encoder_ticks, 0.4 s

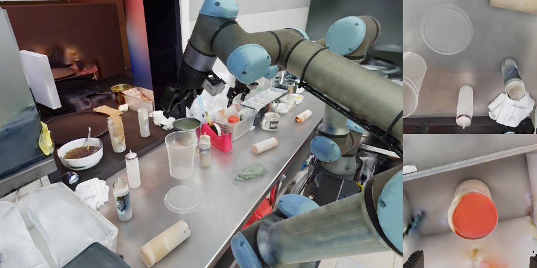R joints 76 -85 113 -135 -91 3, 569 -322 194, 28 -8 -96, 28 96 0, 88. L joints 73 -126 111 -102 -83 -15, 373 370 431, 47 0 -88, -1 100 -1, 87. Camera -100 873 732, 53 -70 -48, -80 -61 0
2913,1079,3329,516,1008,2078,88,2877,613,3311,882,1105,1874,87

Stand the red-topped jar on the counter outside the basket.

2911,1112,3341,471,1009,2076,80,2877,613,3311,882,1105,1874,87
